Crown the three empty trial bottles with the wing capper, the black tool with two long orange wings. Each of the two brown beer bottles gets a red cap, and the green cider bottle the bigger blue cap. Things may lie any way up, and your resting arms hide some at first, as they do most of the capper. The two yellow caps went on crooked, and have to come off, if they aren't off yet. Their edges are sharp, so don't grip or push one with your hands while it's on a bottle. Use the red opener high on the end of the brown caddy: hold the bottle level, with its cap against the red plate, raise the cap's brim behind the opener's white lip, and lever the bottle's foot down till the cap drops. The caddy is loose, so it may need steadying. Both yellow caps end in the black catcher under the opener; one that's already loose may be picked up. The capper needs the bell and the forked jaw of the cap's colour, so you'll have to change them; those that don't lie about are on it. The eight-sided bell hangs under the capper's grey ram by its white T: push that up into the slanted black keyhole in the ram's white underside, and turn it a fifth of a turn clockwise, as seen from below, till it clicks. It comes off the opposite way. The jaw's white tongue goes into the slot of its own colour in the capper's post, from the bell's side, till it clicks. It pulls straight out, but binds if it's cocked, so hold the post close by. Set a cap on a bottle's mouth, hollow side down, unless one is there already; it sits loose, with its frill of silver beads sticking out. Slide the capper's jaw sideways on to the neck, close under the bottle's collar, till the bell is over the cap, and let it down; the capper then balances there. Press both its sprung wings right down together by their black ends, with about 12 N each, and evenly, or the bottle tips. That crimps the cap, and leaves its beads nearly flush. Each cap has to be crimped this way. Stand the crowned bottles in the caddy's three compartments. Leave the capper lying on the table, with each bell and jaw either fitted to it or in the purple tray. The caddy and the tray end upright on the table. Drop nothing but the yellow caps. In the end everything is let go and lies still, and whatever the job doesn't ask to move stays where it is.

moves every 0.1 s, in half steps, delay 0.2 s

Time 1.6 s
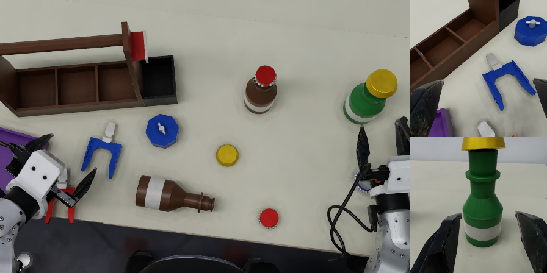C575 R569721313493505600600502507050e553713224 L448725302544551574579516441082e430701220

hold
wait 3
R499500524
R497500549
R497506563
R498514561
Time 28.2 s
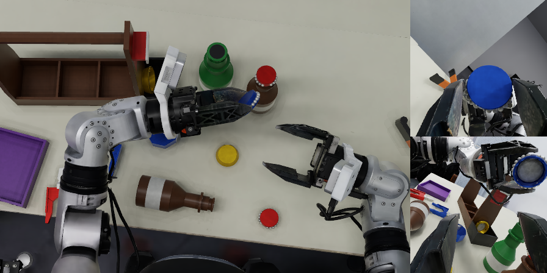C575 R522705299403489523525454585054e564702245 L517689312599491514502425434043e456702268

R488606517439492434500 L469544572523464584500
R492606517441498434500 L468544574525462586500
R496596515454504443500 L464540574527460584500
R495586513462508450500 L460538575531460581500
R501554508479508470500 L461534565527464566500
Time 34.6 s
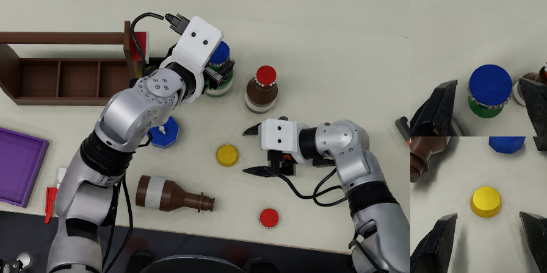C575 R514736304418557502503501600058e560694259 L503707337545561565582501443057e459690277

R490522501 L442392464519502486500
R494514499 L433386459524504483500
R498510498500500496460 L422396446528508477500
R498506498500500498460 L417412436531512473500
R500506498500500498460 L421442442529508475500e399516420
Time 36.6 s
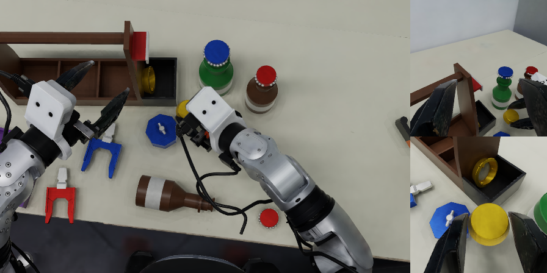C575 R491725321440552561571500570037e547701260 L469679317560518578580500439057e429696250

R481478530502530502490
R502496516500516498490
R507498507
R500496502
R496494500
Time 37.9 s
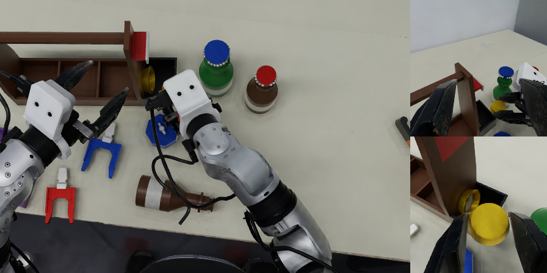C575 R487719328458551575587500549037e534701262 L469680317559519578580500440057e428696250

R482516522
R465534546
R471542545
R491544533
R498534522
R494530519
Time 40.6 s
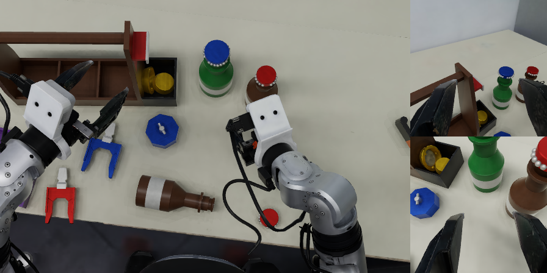C575 R519718313465562570592510538046e551706252 L469680317559519578580500440057e428696250

R627492428478518502500
R627494430476520503500
R635496431474524499500
R636498433472532501500
R640498437470538503500
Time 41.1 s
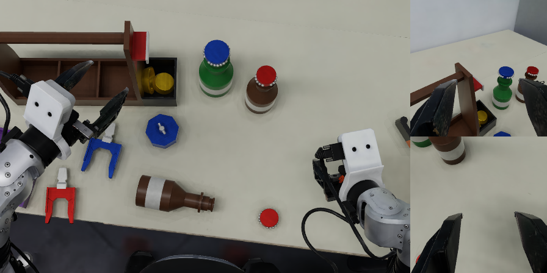C575 R551718297481575563598509520049e570698238 L469679317559519578580500440057e428696250

R640496437468546501500
R650492436465554496500
R626492438465548494500
R602492441467540493500
R558498460477524496500
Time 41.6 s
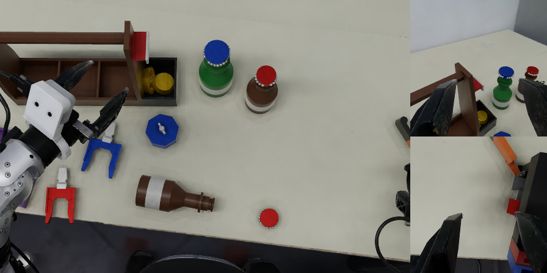C575 R583718282502589545599504488049e580683227 L469679317559519578580500440057e428696250

R530502477488514499500
R511502491496508500500
R510498495
R510494497
R508496497
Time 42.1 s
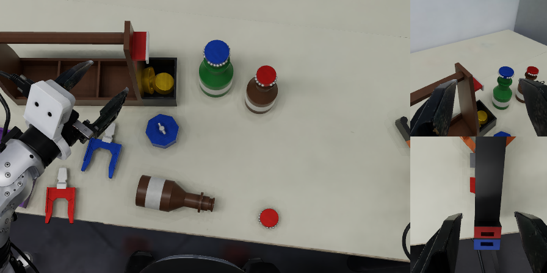C575 R592718276509594533597499476049e581675227 L469680317559519578580500440057e428696250

R506496497
R504498500
hold
hold
hold
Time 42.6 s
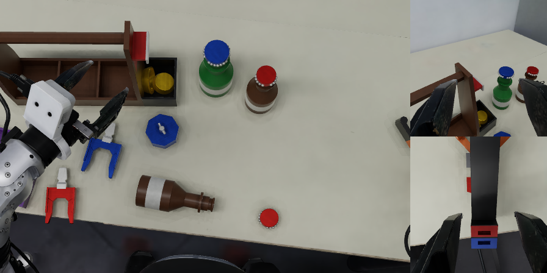C575 R593717276510594533596499474049e581675226 L469679317559519578580500440057e428696249

hold
R501532512502502500500 L484532480496496500500
R500566522 L469564457492490501500
R502566520 L455586432488484501500
R505548512e500500502 L450584423490480503500
R505526508e504482498 L443588420486474503505
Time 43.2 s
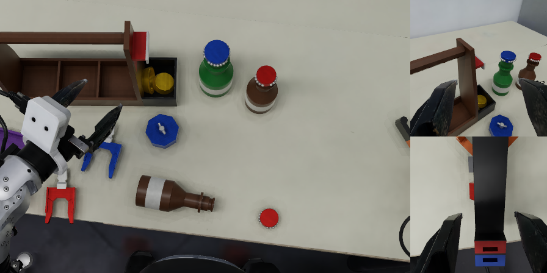C575 R592724278508594534596501472049e581678227 L465689312556524579582495443057e429699240

R500520504 L443590422484472504505
R492514503499500506460 L443592422481468506505
R494506501500500504460 L445596419479464508500
R496504498500500502466 L449596415475460515500
R498502498500500500472e502486496 L452596411470456521500e561456409
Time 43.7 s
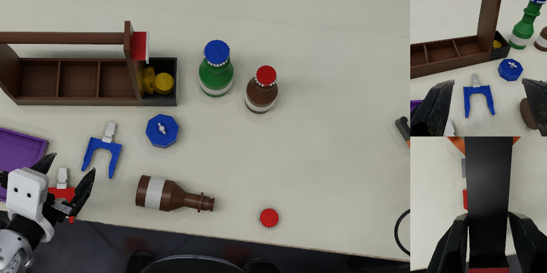C575 R593728280511594534596499472033e581678228 L450713293535539585593488467063e437702211

R496502498498500500472e502484498 L460586426470462523500e542460439
R496504498498500502472 L470576441472470521500
R494504501 L487546469483484512500
R498504498 L498524480490492505500
L505508491
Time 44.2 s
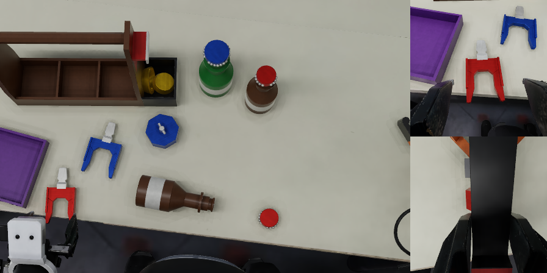C575 R593728279511594533596499472029e581676228 L439732276504560580600498497063e447696195

L505504491
L507504493
L507504493
L508502495
L504498498
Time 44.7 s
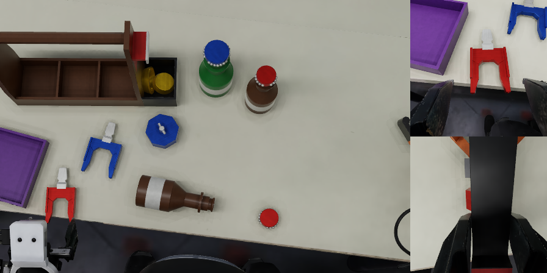C575 R593728280511594533596499472029e581676228 L439734275501562579600500499063e448696195

hold
hold
hold
R498470498 L501524526
R498438498 L502548552500496500500
R475420513513492513490 L499552548
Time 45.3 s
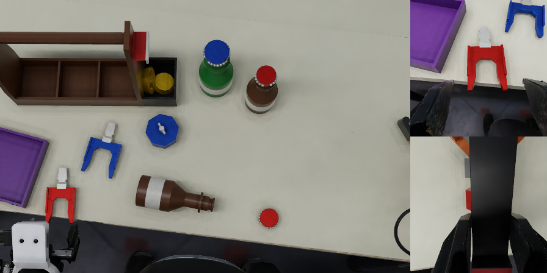C575 R593728279510594533596499472029e581676227 L439735275501562579600500499063e448696195

R457416535530488521490 L499544528494498501500
R422430542540480540490 L499526512
R403432551548476551490e500508480 L499516510
R396428547552472557490e498518480 L498508504498500502460
R398422543552472557490 L500504504498502502460
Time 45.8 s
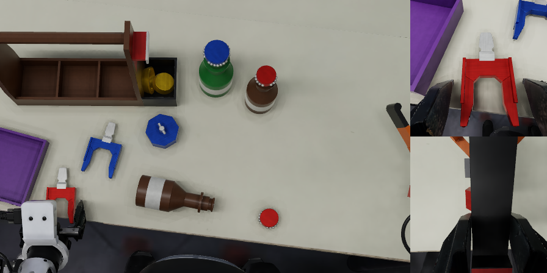C575 R584716282491589544596519480029e582672225 L440742283500562579600499501063e447704203

R394414539552468555490 L500502502500502502460
R395412531550466553490 L500500502500502500460
R390414528548462553490 L500502502500500500460
R388414528548462555490 L500502502500500500460
R389420530546462553490 L502470504504502502490
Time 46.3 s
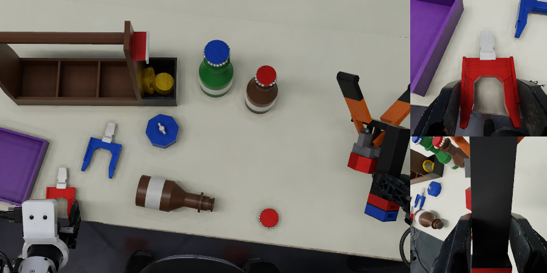C575 R561702289445555563578561514029e580680223 L440742284500562578600500500047e447704203

R388426528542462556490 L504440504509504505490
R390426528542462556490 L526414515528518519490
R392430526540462558490 L545410527544532532490
R390430524542464558490e438564577 L560412532555540546490e488468477
R390428526540468558490e424558580 L566412531560544556490e486474485
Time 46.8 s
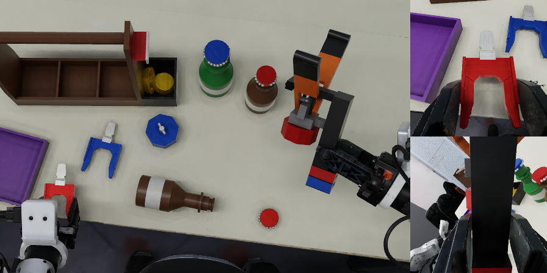C575 R536686297415504553537575554029e575692233 L441734285500556583600507495047e446702201

R402436523537474548490 L567416525563540560490
R416444519532480541490 L564422519563538562490
R449466509520488522490 L566426515563536562490
R474482501511494509490 L566428513565536559490
R492490497506498501490 L564430511566536557490
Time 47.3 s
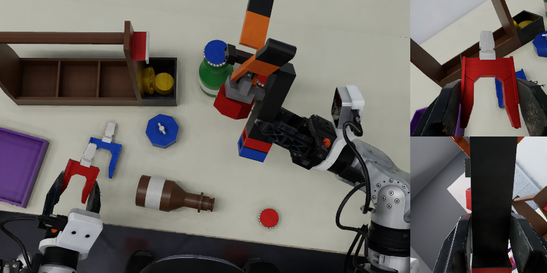C575 R514673302414458531496565576029e561703247 L452716291510519598582553481047e443698199

R493488495506496501490 L563432509566536555490
R493486493506496503490 L561436510566536553490
R493486493506496501490 L561436510568536551490
R495488494506498501490 L557438508568536551490
R495490492 L555440508566536551490
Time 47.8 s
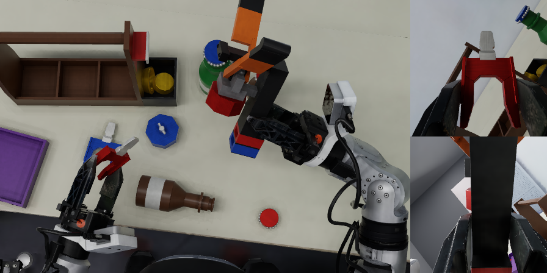C575 R513673303415457529495563577029e559703249 L466700295537480591547588500047e438701207

R498492496 L551442509564536552490
R500496498 L551442509564536552490
R500498500 L547444509562534552490
L547444511562532554490
L544442513560526554490
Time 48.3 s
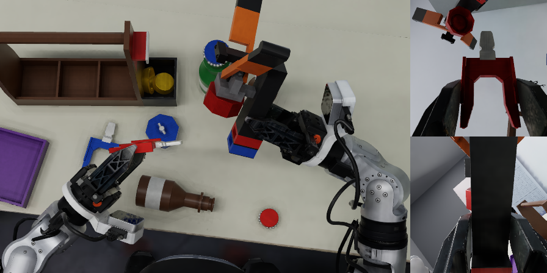C575 R512671302415455527493561579029e559703249 L480686297573463558516591538047e430702226

L542442514560520554490
L541448512551510543490
L539454512546504531490
L523470510526500515490
L509482505513500507490
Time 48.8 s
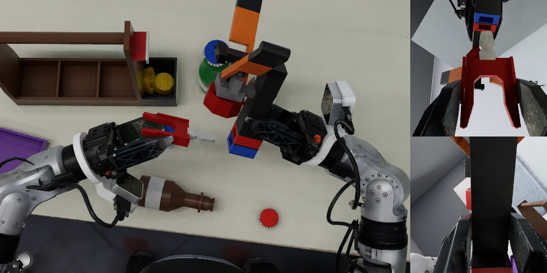C575 R512671302415455527493561579029e559703249 L492673299593478529493567574047e426695245

L498490504
L496486502
L496484502
L496484502
L496486502
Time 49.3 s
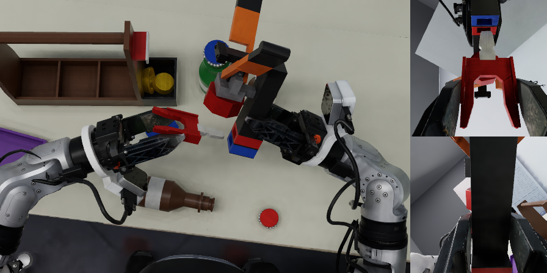C575 R512671302415455527493561579029e559703249 L494672299595481527490562578047e427694249

L496490502
L498494502
L498496500
hold
hold
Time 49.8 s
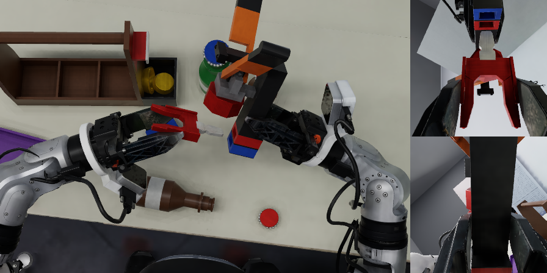C575 R512671302415455527493561579029e559703249 L494671300594480527490560579047e427693249

hold
hold
L510504503498502498490
L523508506498504496490
L519510506
L511510505
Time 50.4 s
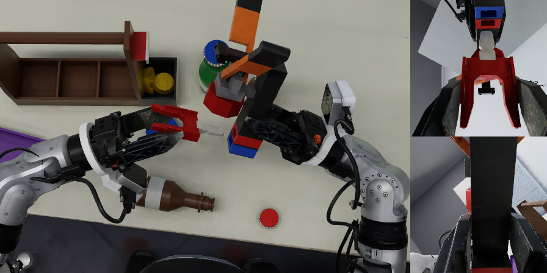C575 R512671302415455527493561579029e559703249 L494670300594479526492560579047e427693249

L502506504
L502504502
L502504502
L502504502
L502502500
hold
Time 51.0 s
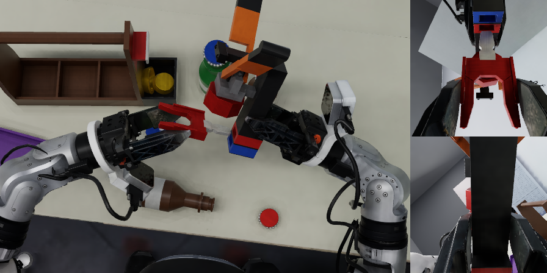C575 R512671302415455527493561579029e559703249 L496671300594479525493561579047e428695251

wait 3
L502500500
L506502499
L508504499
L510504497
L512502499
L514502497
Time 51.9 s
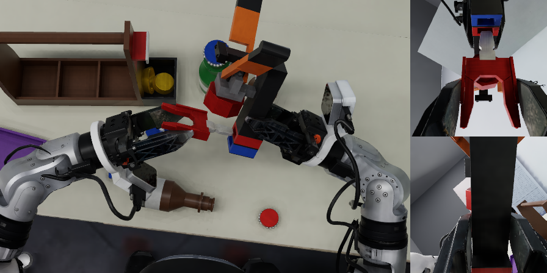C575 R512671302415455527493561579029e559703249 L497672300594479525493561579047e429695251

L516504496
L514504497
L514506499
L514506499
L514504497
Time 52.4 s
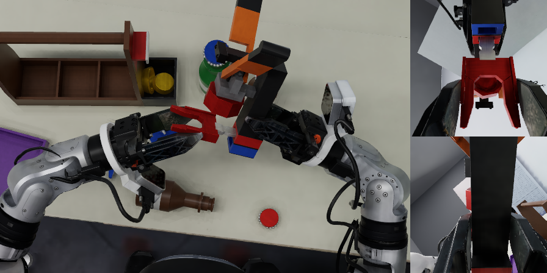C575 R512671302415455527493561579029e559703249 L500673300594479525493561579047e430697252

L516504496
L516504496
L516504496
L515508494498504502490
L515510494498506502490
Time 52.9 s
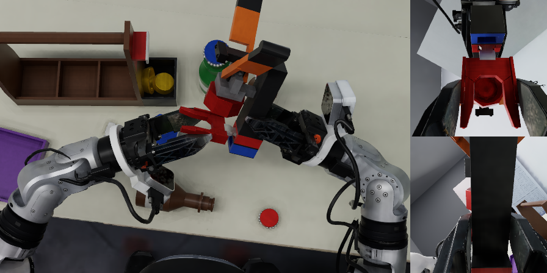C575 R512671302415456528493561579029e559703249 L503673300594479526492561579047e431698252

L513510495498506502490
L512512495496506502490
L513512495496506502490
L512512495496506502490
L513516493496506502490
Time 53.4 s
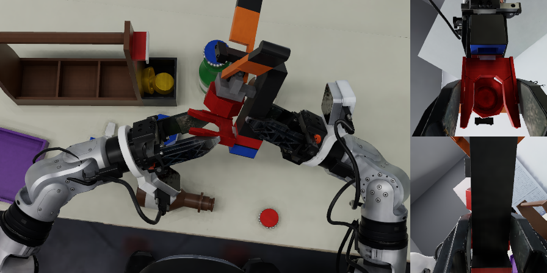C575 R512671302415456527493561579029e559703249 L505674299595479524494561579047e433699254

L517518490496508502490
R498500496 L517520488494508505490
R496500496 L515518488494508505490
R493500495 L513516489496506504490
R493498495 L511514489496506504490
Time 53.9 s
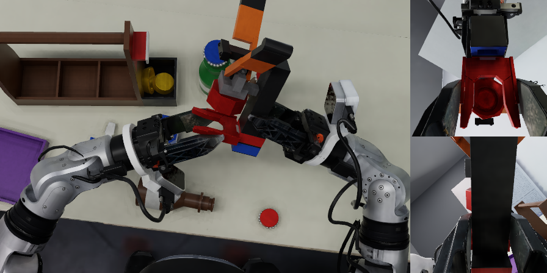C575 R513671303415456529495562579029e560703249 L506675300595478523495562579047e433699254

R491498495 L511514489496506504490
R491498493 L511514487496506504490
R491498493 L509514487496506504490
R491498493 L511514487496506504490
R491498493 L511514487496508504490
R491498493 L505508493498504502490
R491498493 L500500500500500500490
R491498493 L500500500500500500514
R491498493 L502504498498500502514
R493498493 L502504498498502500512
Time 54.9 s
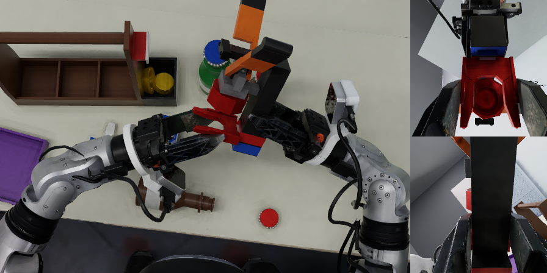C575 R513671303415456529495562579029e560703249 L506675300595478524495562579047e434699254

hold
hold
hold
hold
L479506494
